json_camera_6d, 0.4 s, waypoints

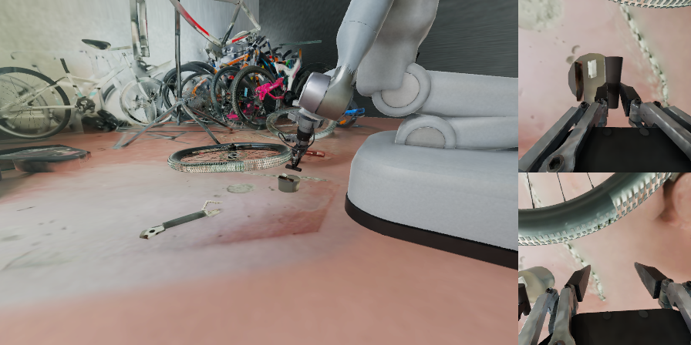R 231 -134 1304, -9 92 39, 66 -24 72, 69. L 161 -27 1112, -16 80 58, 66 -35 67, 17. Camera 457, 0 -94 -34
{"right": {"position": [0.231, -0.134, 1.304], "rotation": [-0.750, -0.320, 0.579, 0.655, -0.236, 0.718], "gripper": 0.069}, "left": {"position": [0.161, -0.027, 1.112], "rotation": [-0.735, -0.492, 0.466, 0.658, -0.352, 0.666], "gripper": 0.017}}

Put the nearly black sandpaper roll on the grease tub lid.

{"right": {"position": [0.232, -0.134, 1.305], "rotation": [-0.741, -0.325, 0.588, 0.665, -0.228, 0.711], "gripper": 0.070}, "left": {"position": [0.158, -0.011, 1.115], "rotation": [-0.740, -0.489, 0.461, 0.652, -0.358, 0.668], "gripper": 0.000}}
